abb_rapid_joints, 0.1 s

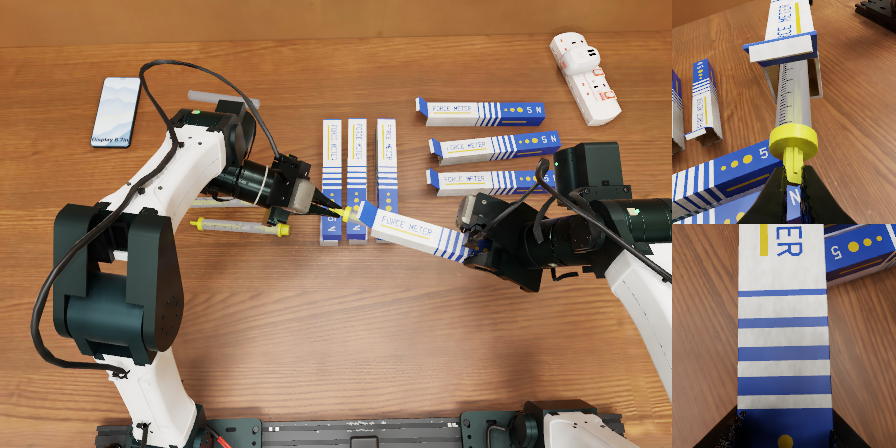R joints 1 75 58 -61 -28 -68, 248 -168 158, 17 48 -86, 94 -33 0, 32. L joints -10 119 84 -68 69 116, 323 35 148, -23 -91 -35, -93 32 -21, 7. Camera 68 26 801, 34 0 -94, -3 -100 -1
T_ROB_R: MoveAbsJ [0.8,75.2,57.6,-60.9,-28.5,-67.5], vmax, fine, tool0;
T_ROB_R: g_MoveTo 31.7;
T_ROB_L: MoveAbsJ [-9.9,118.8,84.2,-68.0,68.9,116.0], vmax, fine, tool0;
T_ROB_L: g_MoveTo 7.4;

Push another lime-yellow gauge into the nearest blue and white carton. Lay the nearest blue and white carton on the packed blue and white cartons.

T_ROB_R: g_MoveTo 29.6;
T_ROB_L: MoveAbsJ [-11.1,118.7,84.4,-68.6,69.8,114.3], vmax, fine, tool0;
T_ROB_L: g_MoveTo 3.6;
